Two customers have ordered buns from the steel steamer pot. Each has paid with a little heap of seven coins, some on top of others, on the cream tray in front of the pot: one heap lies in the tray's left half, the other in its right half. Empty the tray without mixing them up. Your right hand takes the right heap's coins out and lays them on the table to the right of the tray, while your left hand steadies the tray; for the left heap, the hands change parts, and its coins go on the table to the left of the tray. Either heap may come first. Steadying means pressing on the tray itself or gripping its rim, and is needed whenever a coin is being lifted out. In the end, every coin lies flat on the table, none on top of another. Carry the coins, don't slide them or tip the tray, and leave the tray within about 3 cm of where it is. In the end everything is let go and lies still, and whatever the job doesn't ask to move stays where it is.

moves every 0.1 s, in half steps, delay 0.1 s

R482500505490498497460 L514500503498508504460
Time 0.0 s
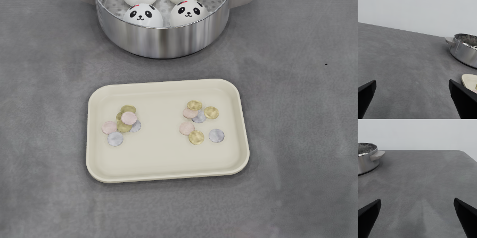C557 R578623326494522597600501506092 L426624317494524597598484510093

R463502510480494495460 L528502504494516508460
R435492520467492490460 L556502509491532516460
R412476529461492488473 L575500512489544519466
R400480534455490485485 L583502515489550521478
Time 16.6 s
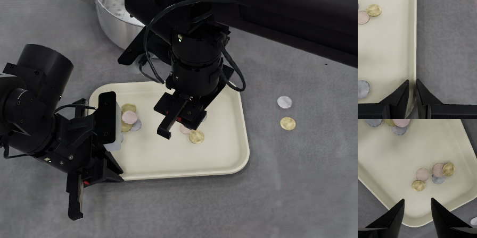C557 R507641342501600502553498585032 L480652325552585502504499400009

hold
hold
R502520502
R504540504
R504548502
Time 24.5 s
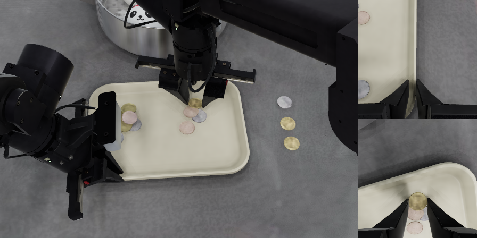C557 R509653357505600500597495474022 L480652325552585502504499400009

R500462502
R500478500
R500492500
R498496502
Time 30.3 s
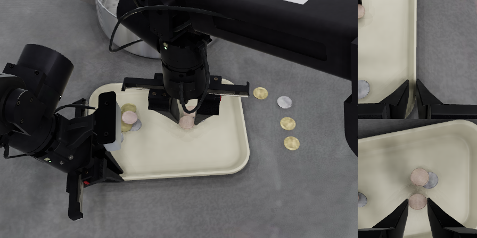C557 R504649346504600500599496485023 L480652325552585502504499400009

R502488500
R502494502
R500494502
R500494502
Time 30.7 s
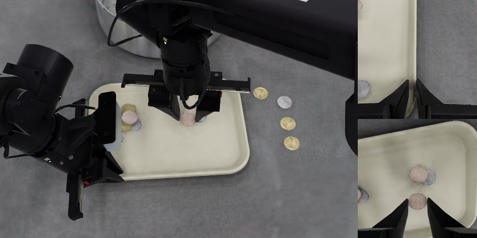C557 R505648346505600500599495485023 L480652325552585502504499400009

R500494502
R500494502
hold
hold
hold
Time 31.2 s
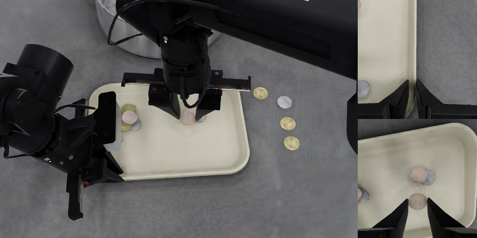C557 R505647346505600501599495486023 L480652325552585502504499400009

R526494506500488500500
R549490511500476500500
R583490519500460500500
R605496526500448500500
R609510526500442500500
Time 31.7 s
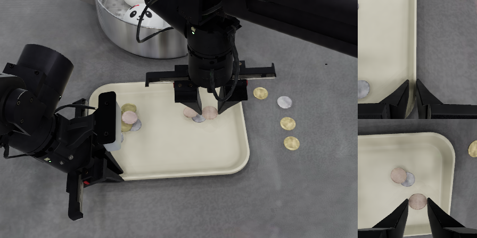C557 R519645349505600500600495506023 L480652325552585502504499400009

R607524526502438502500
R571542518502446502500
R539550512502456502500
R508544506500474504500
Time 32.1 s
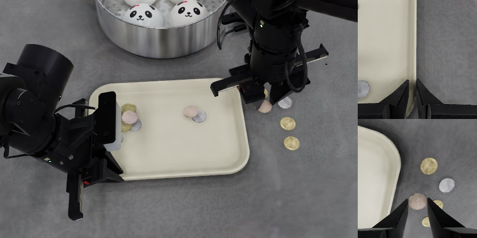C557 R535649352505600502594495534023 L480652325552585502504499400009

R498532502500488504500
R496520500500496504514
R494514498498498502510
R494494498498500502506
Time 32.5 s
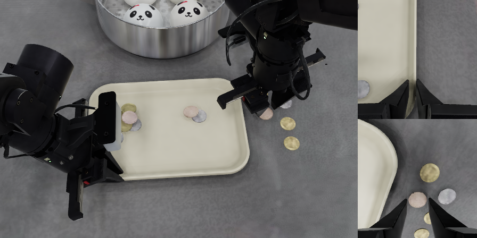C557 R536654353504600503591495542033 L480652325552585502504499400009

R494478496
R476456497498484502500
R458442496498468502500
R428450494498452502500
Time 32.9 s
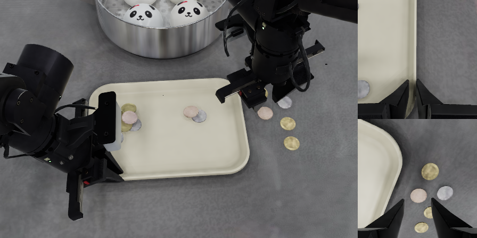C557 R534648353504600503589495546033 L480652325552585502504499400009

R412464491496446502500
R400484490496444500500
R398492490494444500500
R420502491494456500500
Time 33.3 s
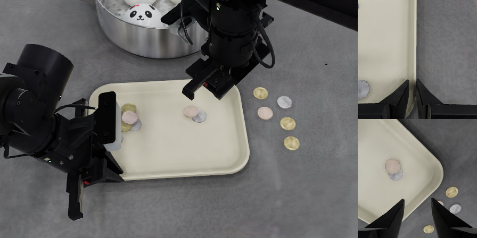C557 R514640354502600505565495575033 L480652325552585502504499400009

R443508489494466500500
R472508492496482500500
R488508493496492502500
R494506496
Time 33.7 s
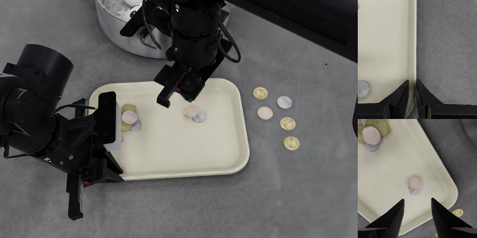C557 R508640353502600504554495584033 L480652325552585502504499400009

R496506496
R496506498
R496508498
R496506498
R496504498
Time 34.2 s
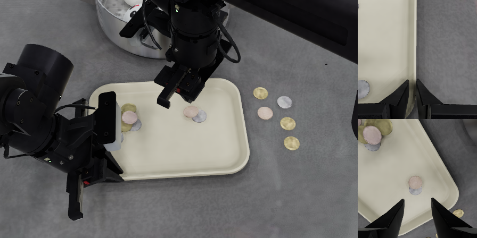C557 R508641353502600504553496584033 L480652325552585502504499400009

hold
hold
hold
R496520502
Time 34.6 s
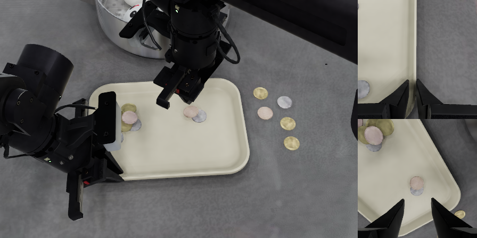C557 R507641353501600503553497584033 L480652325552585502504499400009

R494538506
R494548504
R496544502
R498538500
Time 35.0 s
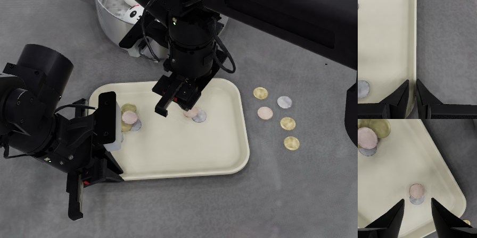C557 R507648354501600503553497585033 L480652325552585502504499400009

R498536500
R498534500
R498530500
R500520498500500500483
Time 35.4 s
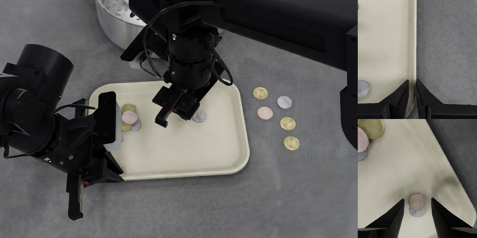C557 R506654354501600503553497585033 L480652325552585502504499400009

R500514498500500500483
R502510502502500498490
R502506502502500496494
R502486502502500496494
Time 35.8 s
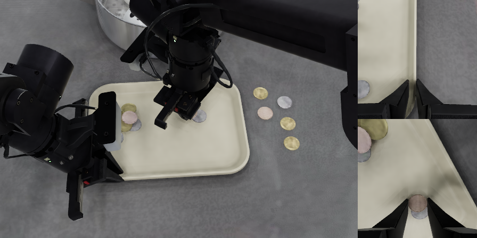C557 R506654353500600502553498585023 L480652325552585502504499400009

R504466502500500496494
R504458500500502498504
R502464498
R504480496
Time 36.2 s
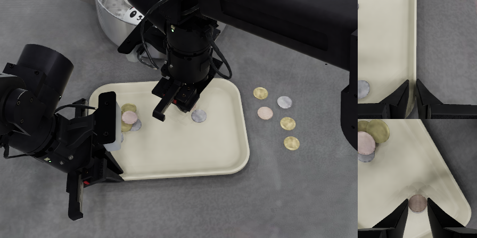C557 R506649354500600502553498585023 L480652325552585502504499400009

R504486498
R502492500
R502492500
R502492500
R502492500
R502494500
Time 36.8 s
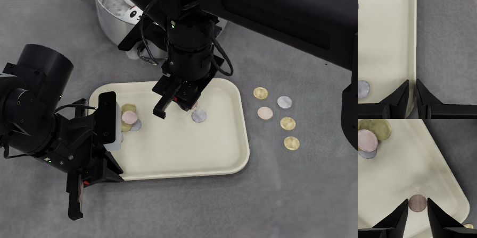C557 R506648354500600502554498584023 L480652325552585502504499400009

hold
hold
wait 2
R525494491
R549490483
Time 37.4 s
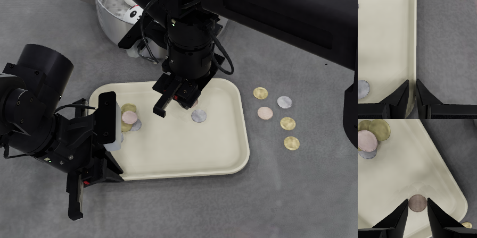C557 R507647353501600502554497584023 L480652325552585502504499400009

R580488477
R596492476
R604508472
R602520472
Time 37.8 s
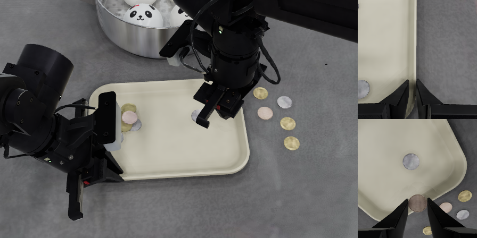C557 R523645347502600502555498583023 L480652325552585502504499400009

R569538480
R539548492504496502500
R510542503504496502500
R502528504
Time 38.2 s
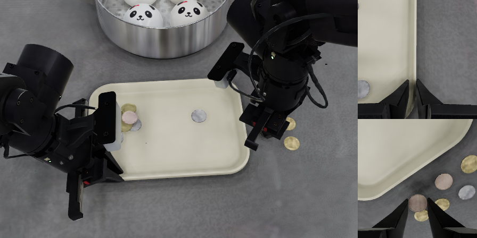C557 R536653342502600502555497584023 L480652325552585502504499400009

R498516506502498502514
R500512502500498500510
R500492502500498500505
R500474500
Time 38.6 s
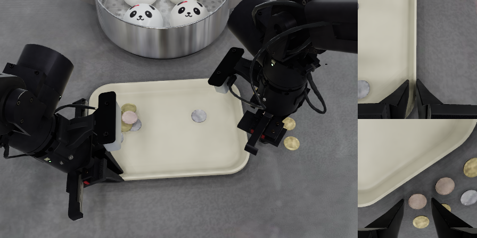C557 R536654343501600503555496584033 L480652325552585502504499400009

R484452507
R465440512
R435448518
R419466519
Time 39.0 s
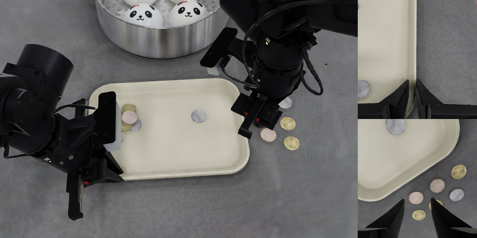C557 R529643346501600505554495584032 L480652325552585502504499400009

R409482523
R408490525
R429498518
R449504509
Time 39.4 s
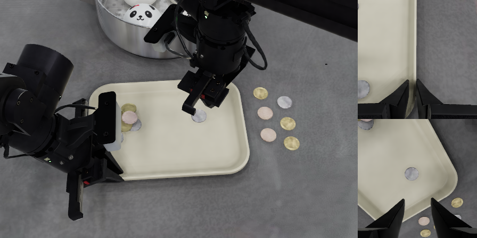C557 R513640351500600505553496585032 L480652325552585502504499400009

R478504503
R494506502
R500504500
R500504502
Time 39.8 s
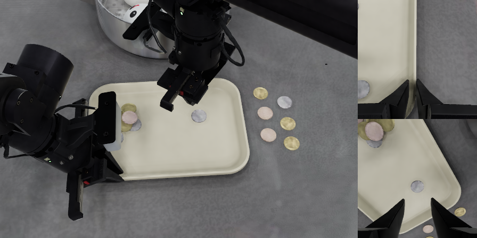C557 R509640352501600504554496584032 L480652325552585502504499400009

R500506502
R500506502
R500504502
hold
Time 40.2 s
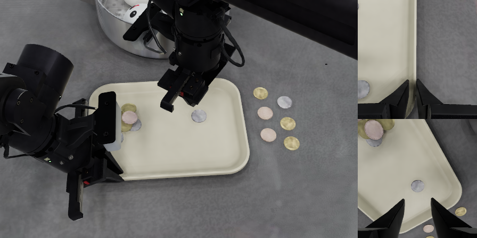C557 R509641352501600503554497584032 L480652325552585502504499400009

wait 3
R502520500
R504540500
R506546500
R502538502
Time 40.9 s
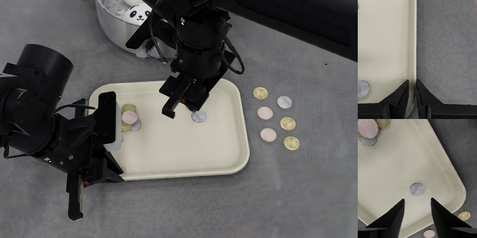C557 R509646352502600503554497584032 L480652325552585502504499400009

R500536502
R500538498
R500536498
R500532498
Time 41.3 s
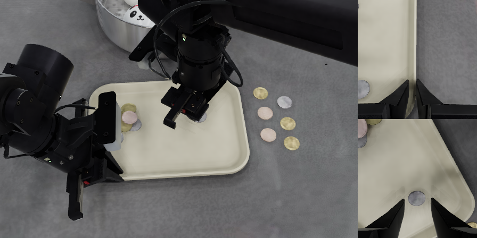C557 R510652352501600503554496584032 L480652325552585502504499400009

R500520498498498500484
R500514498498498500484
R504510500500498498491
R506506502500498498494
